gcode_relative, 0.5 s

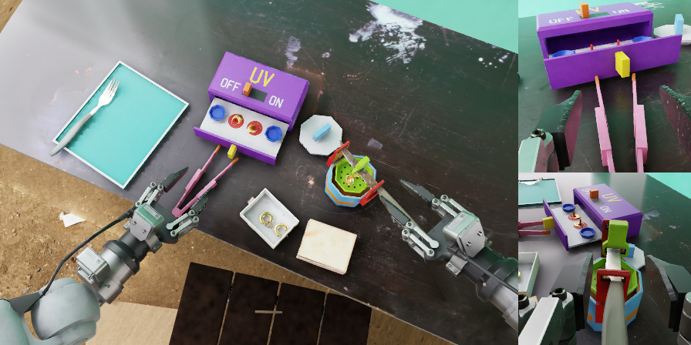R 601 -112 154, 54 77 -35, 83 -55 6, 39. L 561 203 43, 90 -37 -25, -38 -93 0, 53. Camera 368 34 863, 28 8 -96, 28 -96 0

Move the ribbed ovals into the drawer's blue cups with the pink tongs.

T1 G91 G1 X-9.8 Y-13.5 Z-11.8 A0.3 B-0.6 C0.5 S39.8
T2 G91 G1 X0.0 Y0.0 Z0.0 A0.0 B0.0 C0.0 S54.4
